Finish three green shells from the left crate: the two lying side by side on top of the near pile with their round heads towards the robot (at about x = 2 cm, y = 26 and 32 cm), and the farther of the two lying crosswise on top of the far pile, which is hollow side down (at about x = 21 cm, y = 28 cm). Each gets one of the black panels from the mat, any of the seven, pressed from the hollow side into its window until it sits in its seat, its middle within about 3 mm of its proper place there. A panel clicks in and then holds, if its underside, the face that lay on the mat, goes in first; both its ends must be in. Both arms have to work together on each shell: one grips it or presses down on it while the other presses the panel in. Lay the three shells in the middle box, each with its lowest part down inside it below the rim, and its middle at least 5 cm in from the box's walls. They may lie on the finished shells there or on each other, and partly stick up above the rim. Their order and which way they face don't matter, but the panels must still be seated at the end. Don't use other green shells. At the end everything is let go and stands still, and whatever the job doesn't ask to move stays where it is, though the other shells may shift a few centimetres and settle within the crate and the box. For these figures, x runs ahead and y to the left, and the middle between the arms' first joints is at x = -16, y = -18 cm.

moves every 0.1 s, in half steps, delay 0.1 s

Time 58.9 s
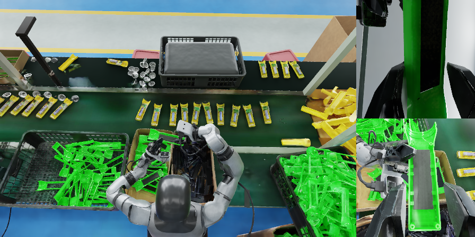C559 R496713352422560518520497598039e556704314 L483718357552430549508561579039e429746299

R582508497497512505500 L478564567420484491490
R594524498495516505500 L475576572406482490490
R598536497495518505500 L470584575397480491490
R600556497494522498500 L468592568391480490490
R599566499493524494500 L466590559391480488490e507490520
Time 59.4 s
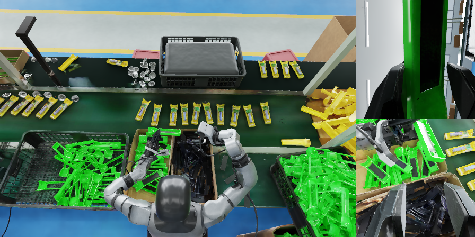C559 R521721353425560528537503593039e569708304 L477735373538481591505598519039e428744299

R587568498495522488500 L462592542390480485490e514488526
R579566498496520484500 L459590530391478484490
R565556497498516483500 L453588514392476480490
R561550497498514483500 L454590500391472475490
R535526499501508490500 L455586484394468472490
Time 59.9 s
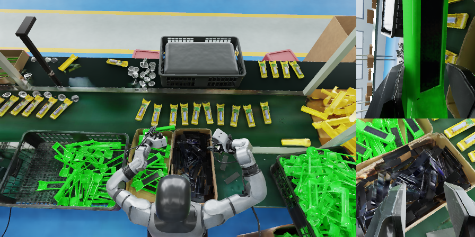C559 R539736351438570535552503586039e576712294 L469752380526551582520580444039e431739306

R516510500502504494500 L457582474394466470490
L461584459395462466490
L464580449398458465490
L470578442407454469490
L474574441414454473490
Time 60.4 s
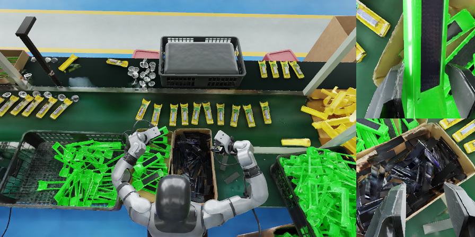C559 R541737352440571536553501585039e577712292 L462767372528590535553516417039e438732314

L481570447429462479490
L483564456443468483490
L487554470463478490490
L493546480477486494490
L496528491490494499490
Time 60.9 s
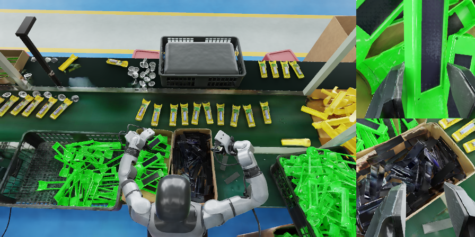C559 R541737352440571537553501585039e577712292 L459780364535593506570478432039e444732318

L498518493494498500490
L497508497
L499506498
L499506498
L499506498
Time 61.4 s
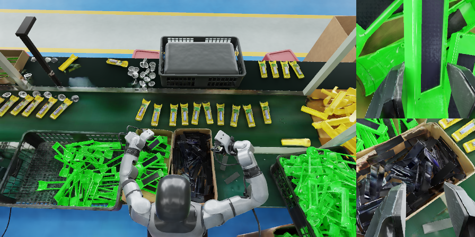C559 R541737352440571537553501585039e577712292 L459781363536593505570477433039e445733318

L499504498
hold
hold
L500504500
L500508500
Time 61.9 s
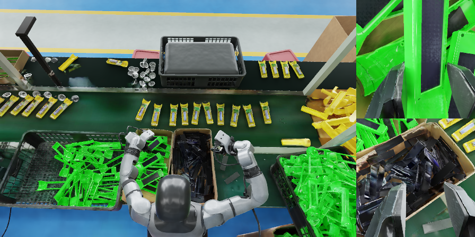C559 R541737352440571537553501585039e577712292 L459782363535594504570477433039e445733318

L500510500
L500510500
L500510500
L500512500
L500510500
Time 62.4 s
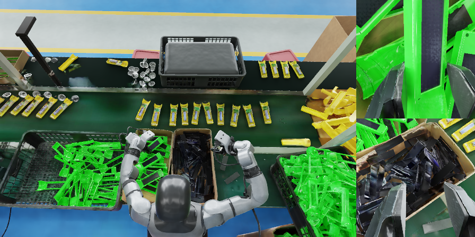C559 R541737352440571537553501585039e577712292 L459785363534594504570477433039e445734318

L499510502
L499510502
L500512500
L500510500
L500512500
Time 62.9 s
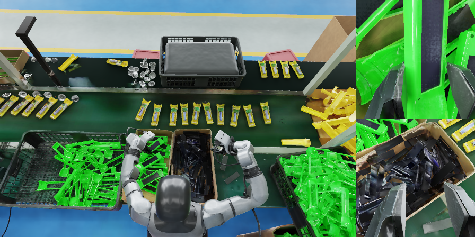C559 R541737352440571537553501585039e577712292 L459786363535594504570476433039e446735318

L498514499
L500500500
L500500500500500500490
L501500498
hold
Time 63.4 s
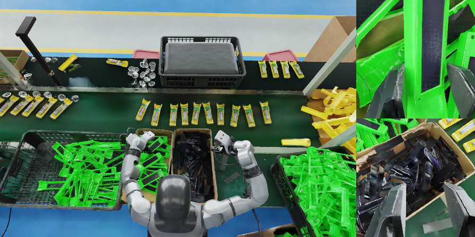C559 R541737352440571537553501585039e577712292 L459787363536593504570476433039e446735318

hold
hold
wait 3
L498494499500500500514
L496490499500500500507
L494472498500500500515
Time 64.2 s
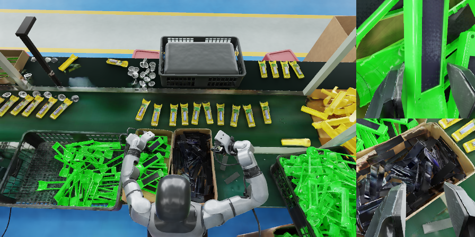C559 R541737352440571537553501585039e577712292 L459786363536593504570476433047e445734318

L494456500500500500507
L491428502500500500505
L492410500
L486396498
L484392498
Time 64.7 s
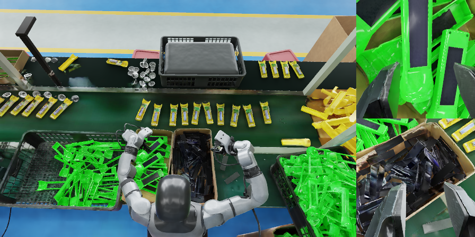C559 R541737352440571537553501585039e577712292 L458773363537593504570475433053e443728318

L484404498
L483420495
L489458493
L493488494
L497504497
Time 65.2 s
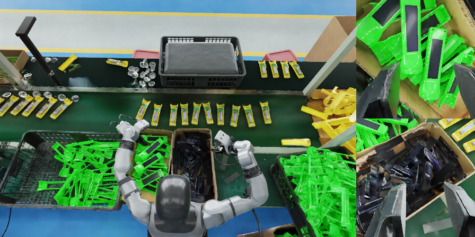C559 R541737352440571537553501585039e577712292 L455755363536593504569476432054e443715318

hold
hold
hold
hold
hold
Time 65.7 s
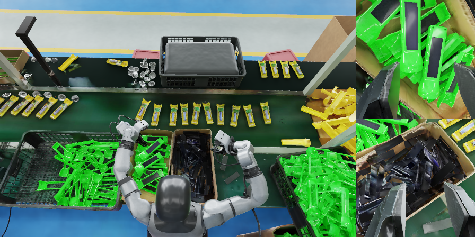C559 R541737352440571537553501585039e577712292 L455755363536593503570475433054e443715318

hold
hold
hold
hold
hold
